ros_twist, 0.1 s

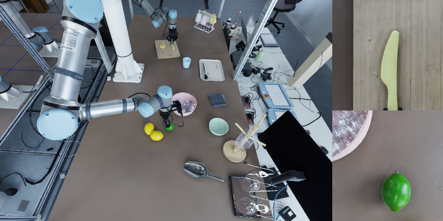R 379 -593 101, 0 -1 -100, 32 -95 0, 76. L 381 466 40, 0 0 -100, -98 -20 0, 17. Camera 421 -1127 1002, -4 57 -82, 100 7 0

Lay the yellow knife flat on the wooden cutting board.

right_twist: {linear: {x: 0.000, y: 0.000, z: 0.000}, angular: {x: 0.00, y: 0.00, z: 0.00}}
right_gripper: {position: 0.076}
left_twist: {linear: {x: 0.005, y: -0.001, z: 0.032}, angular: {x: 0.00, y: 0.00, z: 0.00}}
left_gripper: {position: 0.036}
